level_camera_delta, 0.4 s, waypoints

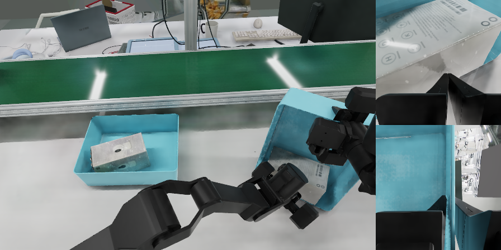R 332 409 393, 10 21 97, 10 -97 20, 2. L 281 659 319, 65 62 45, 54 4 -84, 0. Camera 715, -2 75 66, 100 3 0

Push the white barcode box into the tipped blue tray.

R509489517488499506498 L503491506500499500500
